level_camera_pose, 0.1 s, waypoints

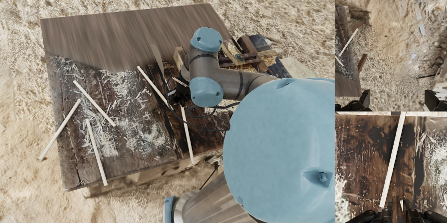R 182 703 447, 0 100 0, -93 0 -36, 20. L -437 323 148, -16 87 46, -93 2 -37, 87. Camera 763, 17 85 50, 98 -19 0
R545676362500600500407500464020 L391581287484587546407502463087

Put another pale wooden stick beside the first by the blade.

R555678342500600500401500483021
